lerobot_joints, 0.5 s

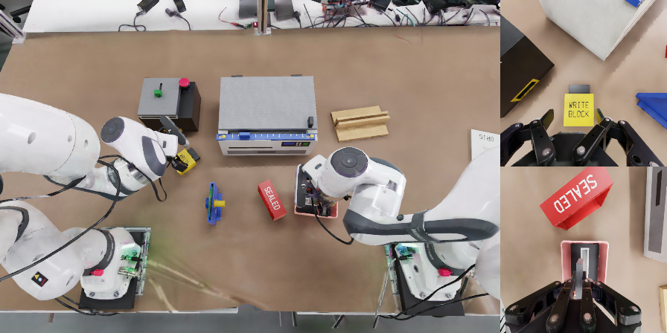R joints 53 -5 14 -157 1 149 -17, 149 -178 97, -4 -6 -100, 99 -13 -3, 12. L joints -38 5 -6 -160 -71 180 76, 324 320 55, 17 -17 -97, -77 -64 -2, 85. Camera -14 35 938, 32 2 -95, 0 -100 -2
{"right_j1.pos": 52.6, "right_j2.pos": -4.7, "right_j3.pos": 14.1, "right_j4.pos": -156.5, "right_j5.pos": 0.6, "right_j6.pos": 148.8, "right_j7.pos": -17.1, "right_grip.pos": 14, "left_j1.pos": -38.2, "left_j2.pos": 4.8, "left_j3.pos": -5.6, "left_j4.pos": -160.3, "left_j5.pos": -71.5, "left_j6.pos": 179.8, "left_j7.pos": 76.1, "left_grip.pos": 100}

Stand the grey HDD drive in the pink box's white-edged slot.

{"right_j1.pos": 51.8, "right_j2.pos": 1.0, "right_j3.pos": 13.7, "right_j4.pos": -154.2, "right_j5.pos": -4.3, "right_j6.pos": 151.8, "right_j7.pos": -13.2, "right_grip.pos": 0, "left_j1.pos": -38.4, "left_j2.pos": 3.0, "left_j3.pos": -5.4, "left_j4.pos": -162.1, "left_j5.pos": -67.2, "left_j6.pos": 178.7, "left_j7.pos": 71.6, "left_grip.pos": 100}
